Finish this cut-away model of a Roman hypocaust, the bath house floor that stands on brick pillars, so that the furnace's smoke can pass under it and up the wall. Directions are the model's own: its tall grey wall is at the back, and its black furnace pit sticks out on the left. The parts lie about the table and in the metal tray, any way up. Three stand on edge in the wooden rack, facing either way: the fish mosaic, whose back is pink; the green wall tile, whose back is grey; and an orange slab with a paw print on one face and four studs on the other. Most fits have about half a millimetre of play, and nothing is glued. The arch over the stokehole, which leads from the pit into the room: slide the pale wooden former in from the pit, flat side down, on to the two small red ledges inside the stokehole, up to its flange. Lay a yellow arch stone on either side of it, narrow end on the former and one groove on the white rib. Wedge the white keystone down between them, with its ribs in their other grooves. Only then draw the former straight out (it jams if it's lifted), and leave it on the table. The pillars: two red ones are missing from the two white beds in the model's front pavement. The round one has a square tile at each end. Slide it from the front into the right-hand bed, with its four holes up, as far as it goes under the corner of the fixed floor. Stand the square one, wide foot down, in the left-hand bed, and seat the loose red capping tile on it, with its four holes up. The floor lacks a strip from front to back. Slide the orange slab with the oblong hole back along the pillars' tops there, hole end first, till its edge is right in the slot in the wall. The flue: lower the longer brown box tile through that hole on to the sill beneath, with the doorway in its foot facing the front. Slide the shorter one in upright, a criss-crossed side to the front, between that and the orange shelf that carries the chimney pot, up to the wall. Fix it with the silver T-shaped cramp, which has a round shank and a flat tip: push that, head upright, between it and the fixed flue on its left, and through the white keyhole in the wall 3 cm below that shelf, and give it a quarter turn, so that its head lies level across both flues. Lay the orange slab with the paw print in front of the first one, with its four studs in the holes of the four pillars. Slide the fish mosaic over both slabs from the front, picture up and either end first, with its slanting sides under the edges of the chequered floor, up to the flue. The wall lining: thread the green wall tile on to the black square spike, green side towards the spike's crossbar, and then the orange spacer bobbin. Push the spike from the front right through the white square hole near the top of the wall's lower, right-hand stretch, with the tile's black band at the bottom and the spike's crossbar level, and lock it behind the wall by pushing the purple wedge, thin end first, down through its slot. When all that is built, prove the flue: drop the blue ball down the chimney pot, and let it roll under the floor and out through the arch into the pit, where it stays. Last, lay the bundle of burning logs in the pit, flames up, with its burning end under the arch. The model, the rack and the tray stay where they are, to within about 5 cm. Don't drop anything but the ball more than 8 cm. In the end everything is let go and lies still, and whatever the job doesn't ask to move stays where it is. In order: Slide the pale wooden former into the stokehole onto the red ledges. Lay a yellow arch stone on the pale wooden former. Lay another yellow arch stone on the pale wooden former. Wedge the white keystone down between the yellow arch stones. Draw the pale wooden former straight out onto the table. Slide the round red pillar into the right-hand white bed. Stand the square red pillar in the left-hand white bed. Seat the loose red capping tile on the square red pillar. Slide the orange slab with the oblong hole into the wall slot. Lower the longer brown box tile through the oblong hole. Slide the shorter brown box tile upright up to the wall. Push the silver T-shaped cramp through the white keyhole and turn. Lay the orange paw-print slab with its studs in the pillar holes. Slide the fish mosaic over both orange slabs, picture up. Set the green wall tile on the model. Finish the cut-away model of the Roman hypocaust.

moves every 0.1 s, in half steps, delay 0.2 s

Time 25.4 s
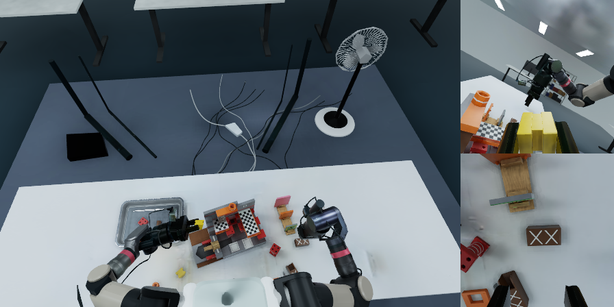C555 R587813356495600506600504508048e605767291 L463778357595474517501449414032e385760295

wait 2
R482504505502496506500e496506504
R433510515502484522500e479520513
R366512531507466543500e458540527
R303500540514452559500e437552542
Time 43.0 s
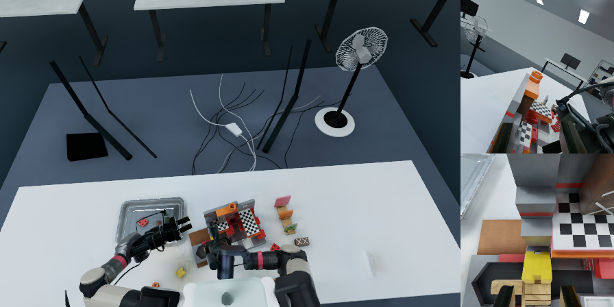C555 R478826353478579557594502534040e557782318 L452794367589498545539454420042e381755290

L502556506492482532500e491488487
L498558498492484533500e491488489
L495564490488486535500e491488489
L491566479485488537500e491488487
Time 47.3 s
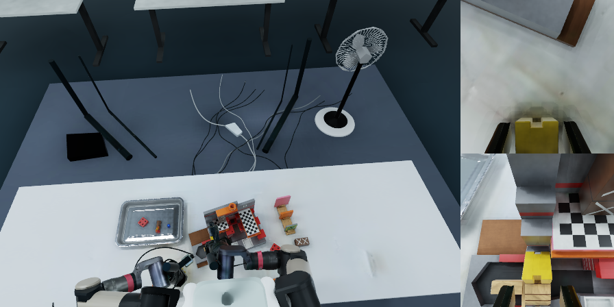C555 R478826353478579557594502534040e557782318 L436850321519597517567500426034e378753282

L500500500500500500469
L500500500500500500469
L500500500500500500469
L500492500
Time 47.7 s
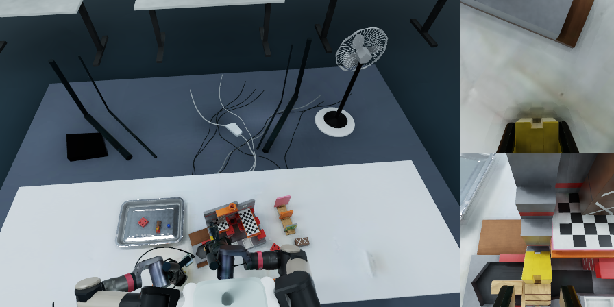C555 R478826353478579557594502534040e557782318 L436850321520597517567500425032e378753282

L500484500
L500480502
L500478502
L500478502
L502478502
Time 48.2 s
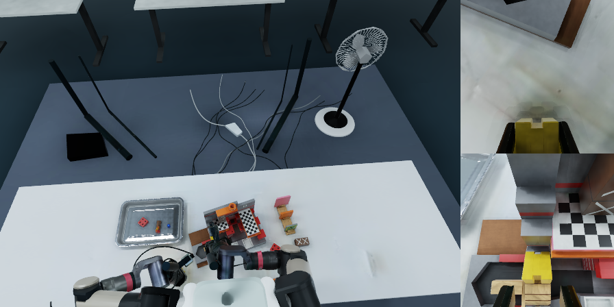C555 R478826353478579557594502534040e557782318 L436847321519597517567500425032e377751282

L500478502
L500482502
L500492502
L502496502
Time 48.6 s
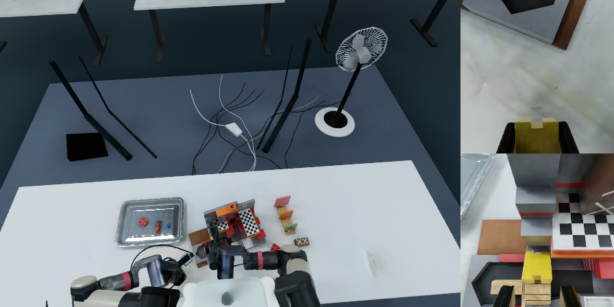C555 R478826353478579557594502534040e557782318 L436843321519597517567500425032e376749283

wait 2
R500460500
R500420500
R496396506
R496398504
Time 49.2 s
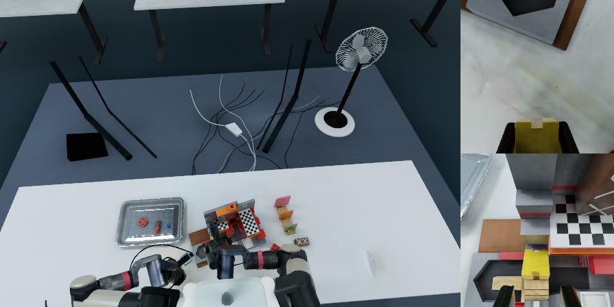C555 R479818353479579557594501534040e555781320 L436843321519597517567500425032e376748283

R496398502
R494398502
R494438502e489428571
R499474510506498498500
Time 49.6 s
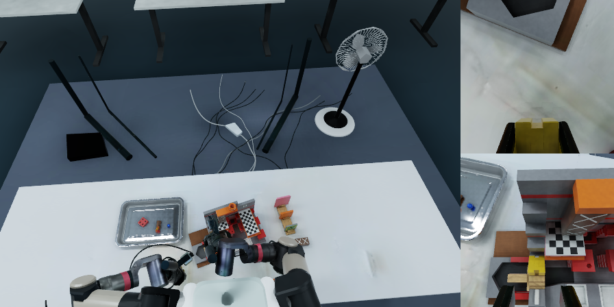C555 R478799352478580555594504533040e552775326 L436843322520597517567500425032e376748283

hold
hold
hold
R508504505498502500500e508500499
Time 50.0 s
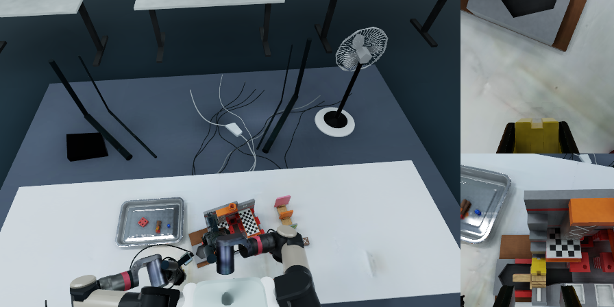C555 R478796353478579557594502534040e552769333 L436843322520597517567500425032e376748283

R529520516490510503500e530506494
R562540532479524509500e563512484
R597556543473536510500e594514473
R629566545469544512500e615510460
R657570543469552514500e632500445
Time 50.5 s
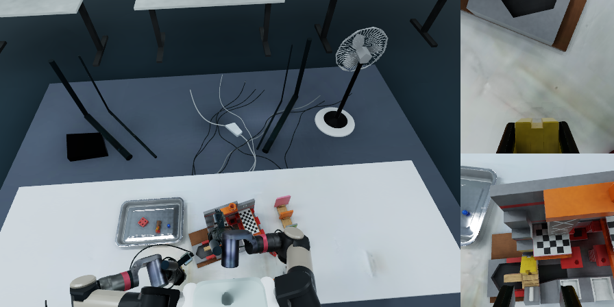C555 R489803359481585550598510519040e564770329 L436843322520597517567500425032e376748283

R680564537471556514500e639486434
R693552527475558512500e638468423
R695536518481558511500e628452421
R688516509487552509500e614436422
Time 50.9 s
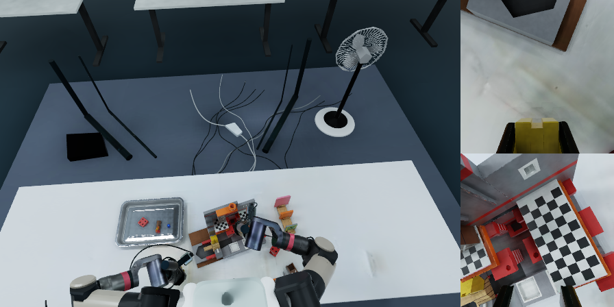C555 R524815366488592537595521478040e589767318 L436843322520597517567500425032e376748283

R672498504492546505500e595426428
R646486504496538502500e572424443
R612480502500530502500e553432456
R580480502502520502500e536444466
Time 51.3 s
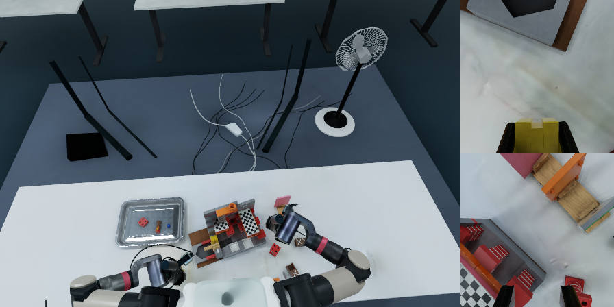C555 R558816367495594533582523447040e608755304 L436843322520597517567500425032e376748283

R548486499500510500500e519466481
R520494499e507486492
R504498500
hold
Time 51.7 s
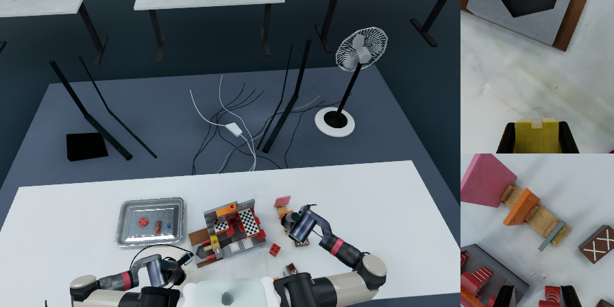C555 R568813367498594534576524440040e614746299 L436843322520597517567500425032e376748283

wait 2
L504500502e502504502
L513498509502508500490e505508510
L531492520504516500490e510514523
L544488529504526500490e516518535
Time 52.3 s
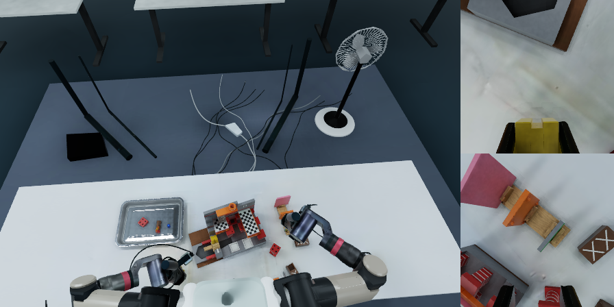C555 R568813367497594534576524440040e614746299 L437842322520596517565500424032e377749284

L558482536506534500490e521522548
L565478541508540503490e528520560
L575472543510548505490e535518571
L581464546512556507490e542512581
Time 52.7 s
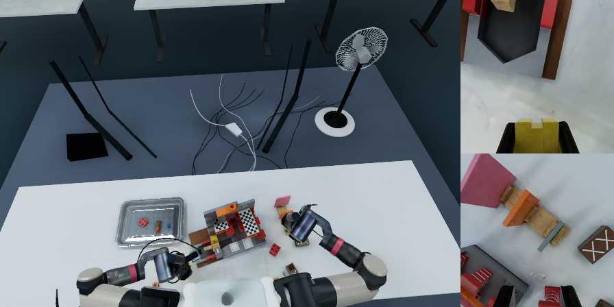C555 R569813368497594534576524439040e614746299 L448839329522596516546504411032e381752293

L583458542513562509490e550504588
L582452538513568513490e556492592
L576448533515572517490e564482593
L570444533517574521490e570470591
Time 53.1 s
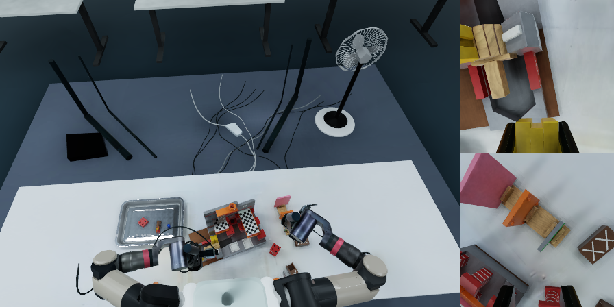C555 R569813368497594534576524439040e614746299 L464831337522597514502514401032e391752310

L560444528518574525490e574458587
L548442525518572527490e575448579
L537444523518570531490e575440569
L526446524518566535490e576438559
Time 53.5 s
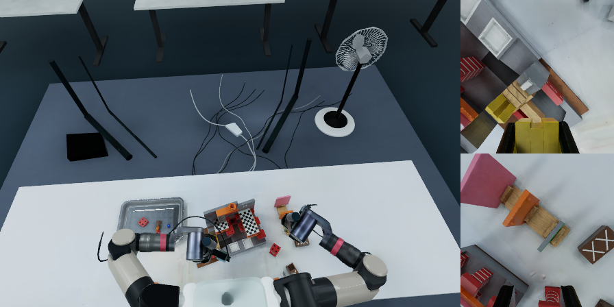C555 R569813368497594534576524439040e614746299 L476819342513598516448520417032e405745327

L519448521518560535490e573436547
L511450521518552533490e566438535
L505456520514544531490e556444526
L503464516510536527490e547454517
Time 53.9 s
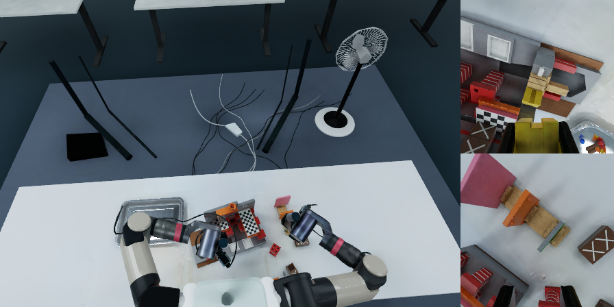C555 R569813368497594534576524439040e614746299 L479809346497597526415511449032e418734337

L501472514509524521490e535466510
L499484508505514512490e522480506
L500494504504506504490e508492503
L500500500
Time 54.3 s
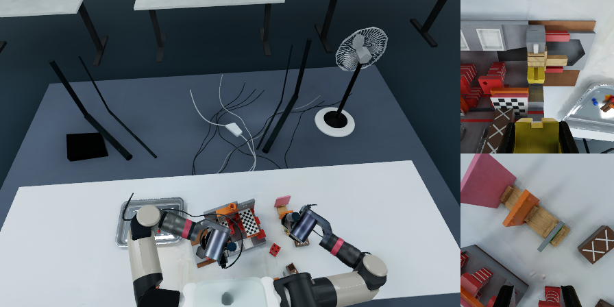C555 R569813368497594534576524439040e614746299 L480803349488594533406500467032e425726340

hold
hold
hold
hold
